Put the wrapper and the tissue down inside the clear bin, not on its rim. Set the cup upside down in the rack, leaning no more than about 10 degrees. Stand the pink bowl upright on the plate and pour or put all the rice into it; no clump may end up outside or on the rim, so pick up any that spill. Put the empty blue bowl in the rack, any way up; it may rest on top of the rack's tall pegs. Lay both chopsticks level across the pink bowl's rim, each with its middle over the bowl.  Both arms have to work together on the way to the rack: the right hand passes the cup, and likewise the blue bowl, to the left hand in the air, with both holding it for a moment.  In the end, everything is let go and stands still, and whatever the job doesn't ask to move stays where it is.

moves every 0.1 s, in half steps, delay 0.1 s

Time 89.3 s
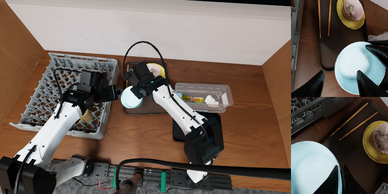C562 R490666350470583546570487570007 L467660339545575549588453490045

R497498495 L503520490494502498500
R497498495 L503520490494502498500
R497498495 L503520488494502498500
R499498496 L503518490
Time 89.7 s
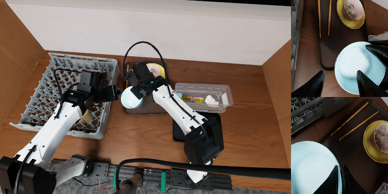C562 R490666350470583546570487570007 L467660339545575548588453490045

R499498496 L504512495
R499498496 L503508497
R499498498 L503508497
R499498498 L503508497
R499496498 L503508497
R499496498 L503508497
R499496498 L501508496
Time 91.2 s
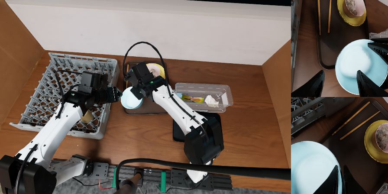C562 R490667349469584545570487571007 L467662338546576546588453491045

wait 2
L506506500
L513514500498498499500
L519532499
L522548502498496501500
L520562502496494505500
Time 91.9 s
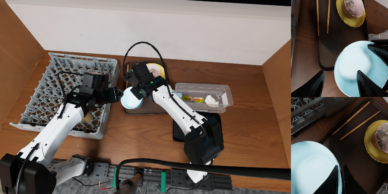C562 R490667349469584545570487571007 L469665339547574548587451490045

L516566503496494507500
L513560504498494508500
L512556503498494506500
L508544502498496506500
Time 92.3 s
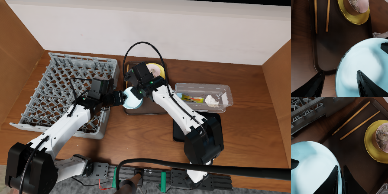C562 R490667349469584545570487571007 L472675339546574548587452491045

L504534501496496505500
L499518502499500504500
L497506503500502500500
L496504501500502500460
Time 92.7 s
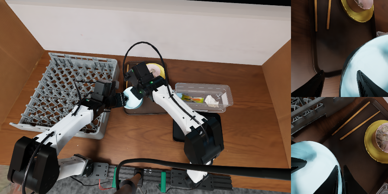C562 R490666349469584545570487571007 L473678339546575547587451492045

L498504501499504502460
L498504499501504502479
R503500503 L501504498501506504494
R505500504 L503502497503508505495
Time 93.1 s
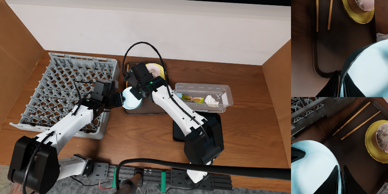C562 R489666349469584545570488570006 L472678340546575548587450495006

R503500503 L503502497503508505500
R503500503 L503502497503508505500
R503500503 L503502497503508505496
L503502497503508505496
L501502496503508505496
L501502498503508505496
R499500502500498500527 L501502498503508505496
R499500502500498500527 L501502498503508505496
R501500502500500500518 L501502498501506502496
hold
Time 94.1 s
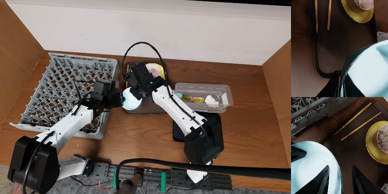C562 R489666349468584545569488572031 L472678340546575548587452491005

R503500503
R503500503
R502474501502504501500
R501450498503504503500
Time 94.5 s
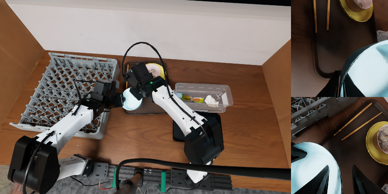C562 R489666348468584544568488572032 L473679340546575547587453489005

R490420497505504504500
R481402501507504504500
R485414502501512504500
R484436497495520503500
